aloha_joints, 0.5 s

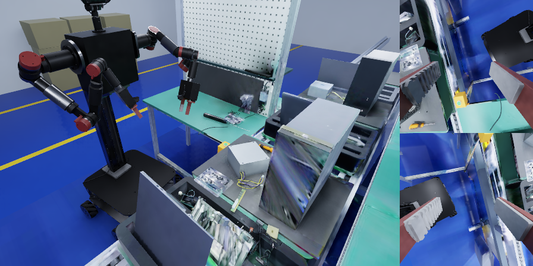R joints 134 -107 -108 -114 9 135 -35, 362 -97 297, 34 26 -90, 88 -42 21, 70. L joints -150 -89 148 -74 -62 86 58, 542 70 295, 1 -42 -91, -88 42 -21, 66. Torso joints 661. Base. Camera 1188 -745 857, -46 69 -56, 83 56 0
[-2.616, -1.561, 2.576, -1.294, -1.091, 1.503, 1.017, 0.94, 2.333, -1.864, -1.878, -1.992, 0.154, 2.362, -0.613, 1.00, 0.661, 0.000, 0.000, 0.000]

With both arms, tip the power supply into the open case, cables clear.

[-2.616, -1.561, 2.576, -1.294, -1.091, 1.503, 1.017, 0.93, 2.333, -1.864, -1.878, -1.993, 0.154, 2.362, -0.613, 1.00, 0.661, 0.024, -0.003, 0.010]
